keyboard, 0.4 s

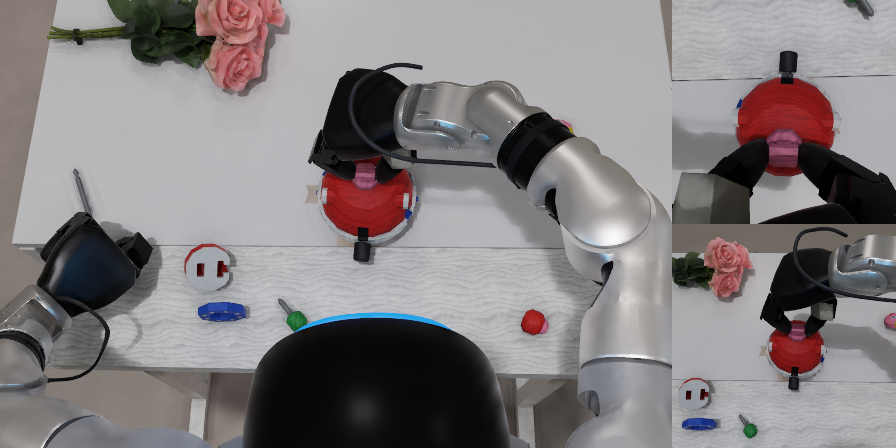R -13 728 333, 2 100 -8, -100 2 6, 18, tips -8 64 126, -12 91 123, -48 36 55. L -325 832 277, -26 86 44, 88 2 48, 26, tips 18 67 124, 18 100 129, 51 47 52. Camera 845, -6 93 35, 100 6 0

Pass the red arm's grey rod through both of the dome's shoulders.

R> x18 L> d4 r15 s7 z11 thumb 1 -3 0 index 1 2 1
